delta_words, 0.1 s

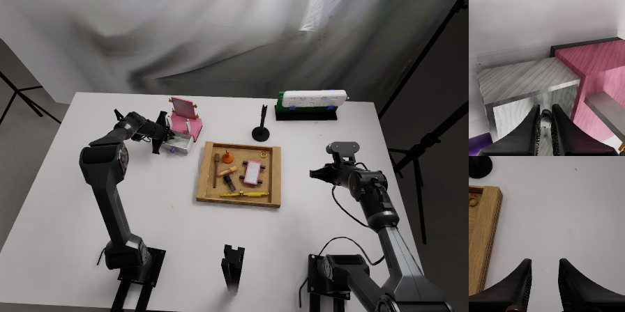R 293 716 374, -2 81 58, 100 2 1, 22. L -256 880 612, 38 85 36, 18 -45 87, 8. Camera 930, 0 86 51, 100 0 0

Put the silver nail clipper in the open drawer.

R tipaway 0 open 1 L down 10 near 1 ccw 1 close 8
